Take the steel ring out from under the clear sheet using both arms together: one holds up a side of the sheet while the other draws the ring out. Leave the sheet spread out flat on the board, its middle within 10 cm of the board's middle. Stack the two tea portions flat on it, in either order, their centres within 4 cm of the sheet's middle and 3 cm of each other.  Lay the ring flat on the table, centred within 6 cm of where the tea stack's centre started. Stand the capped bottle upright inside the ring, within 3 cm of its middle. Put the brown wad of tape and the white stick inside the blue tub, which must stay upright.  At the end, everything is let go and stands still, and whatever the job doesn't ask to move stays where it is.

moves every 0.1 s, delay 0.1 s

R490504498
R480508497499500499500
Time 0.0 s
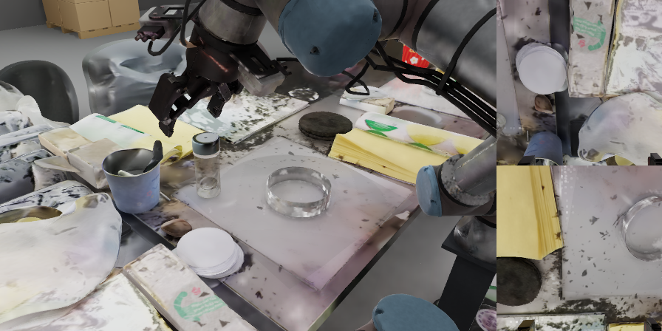C531 R592561508463587533432499426087 L479561381463587532433499426088

R458516493498500497500
R440524491496500496500
R421531488495500495500
R407536485495500494500
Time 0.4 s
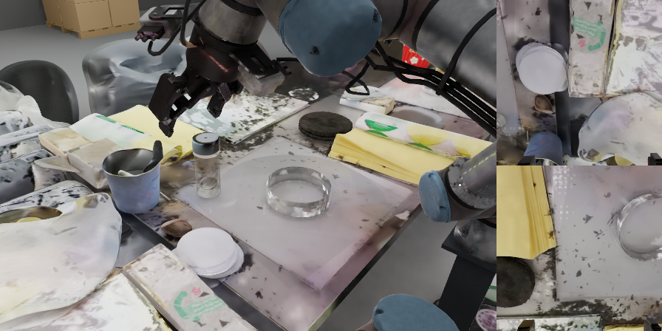C531 R583565507464588531432499426087 L479561381463587532433499426088

R398539483495500494500
R392540482495500493500
R390541481495500493500
R389542480495500493500
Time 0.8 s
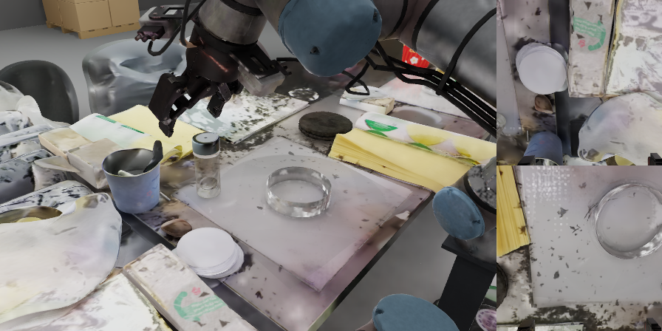C531 R560574504469591527432499426087 L479561381463587532433499426088

R388542480495500493500
R388543480495500493500
R388543480494500493500
R389543481494500493500
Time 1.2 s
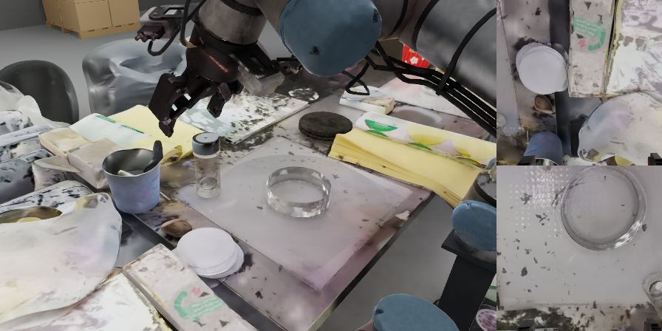C531 R534584499475594523432499426087 L479561381463587532433499426088

R389543481494500493500
R389544481494500493500
R389544480494500493500
R389544480494500493500
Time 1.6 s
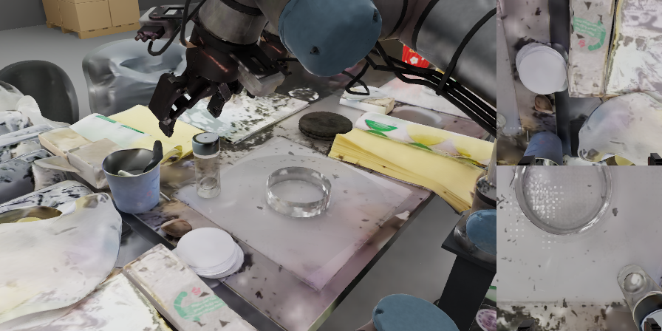C531 R507594495480596518432499426087 L479561381463587532433499426088

R396546481495500494500
R403548482495500494500
R429549487497500496500
R452549491498500497500
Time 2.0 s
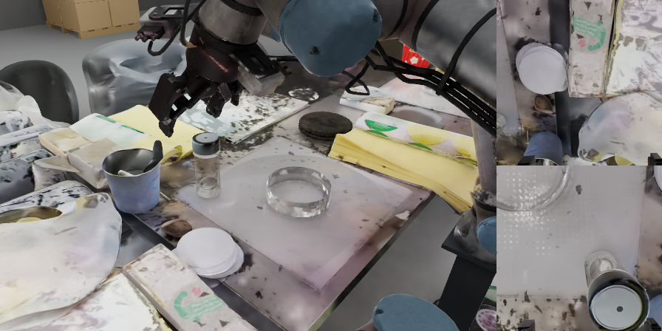C531 R482604491485598513432500426087 L479561381463587532433499426088

R473537494
R485525497
R493514499
R496508500
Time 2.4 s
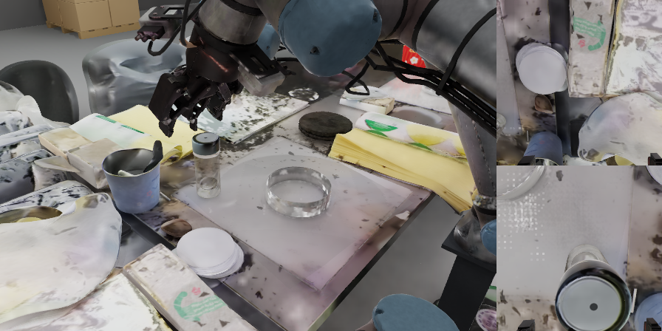C531 R473613489487598512432500426087 L479561381463587532433499426088

R498504500
R498502500
hold
hold
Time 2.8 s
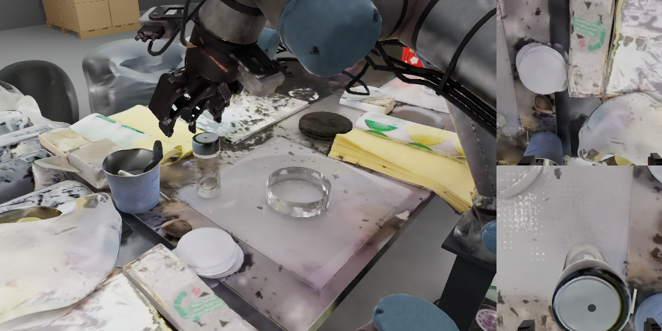C531 R473615489487598512432500426087 L479561381463587532433499426088

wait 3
R501506497
R502513495
R502521494
R502527494
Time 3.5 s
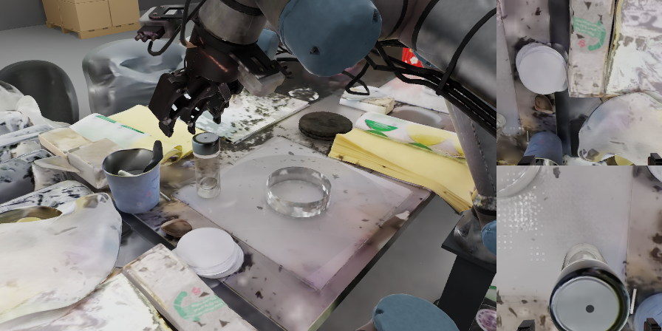C531 R472616488487598512432500426087 L479561381463587532433499426088

R502530496
R502532497
R501531499
R501530499
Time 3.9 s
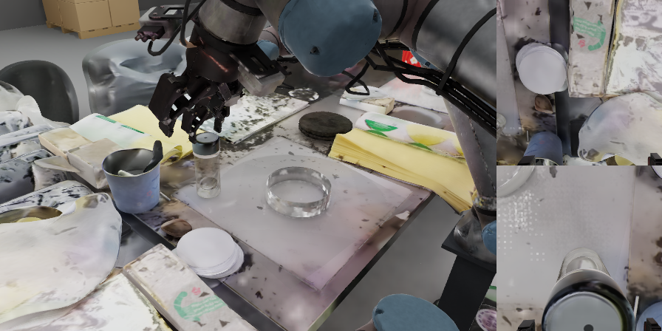C531 R473623487487598512432500426087 L479561381463587532433499426088

R501523499
R501516499
R501508500500500500460
R501503500500500500460
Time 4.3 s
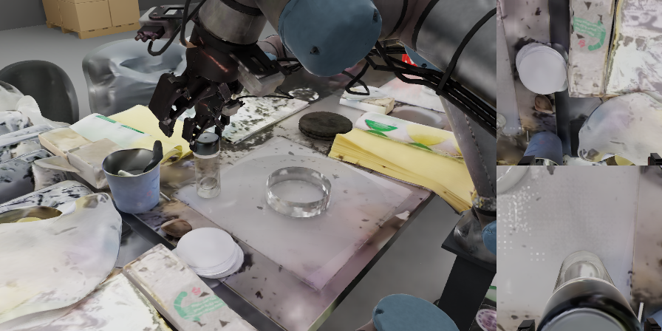C531 R473628487487598512432500426087 L479561381463587532433499426088

R501500500500500500460
R501498500
R501491500499500499460
R501484500499500499460
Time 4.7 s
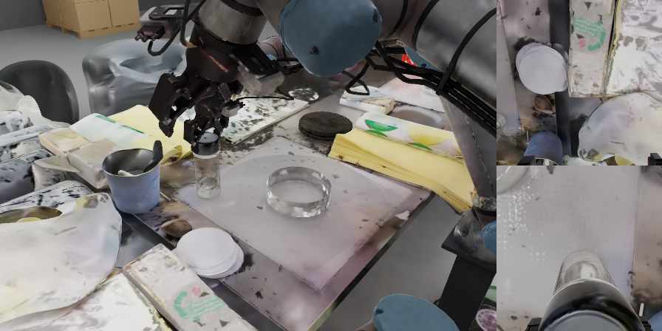C531 R473628487487598512432500426075 L479561381463587532433499426088

R501478500500500500460
R500473500
R501476500
R501481500
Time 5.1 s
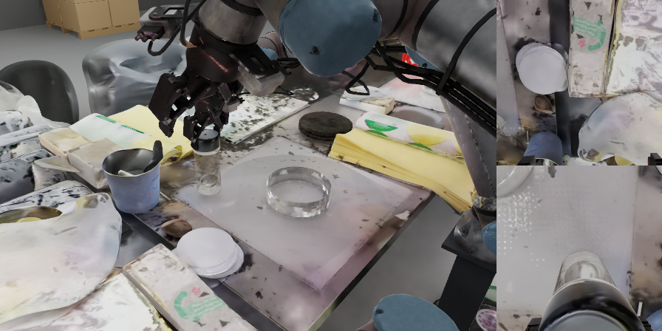C531 R473624487488599512432500426075 L479561381463587532433499426088

R501488500
R501492500
R500494500
R500496500
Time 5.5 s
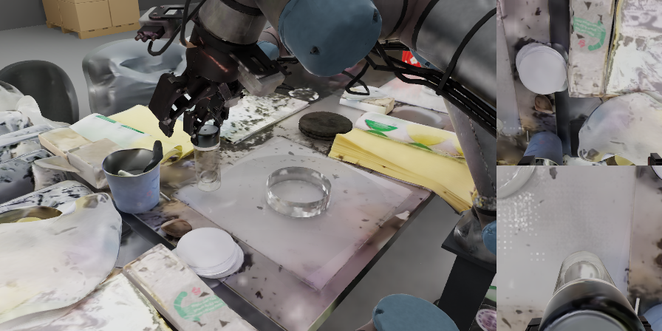C531 R473622487487598512432500426075 L479561381463587532433499426088

R500497500
hold
hold
hold
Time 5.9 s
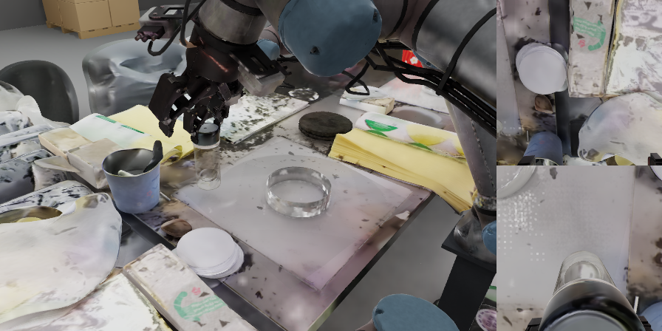C531 R473621487487598512432500426075 L479561381463587532433499426088

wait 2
R501502509
R501502519
R503502539
R504503556
R506505574
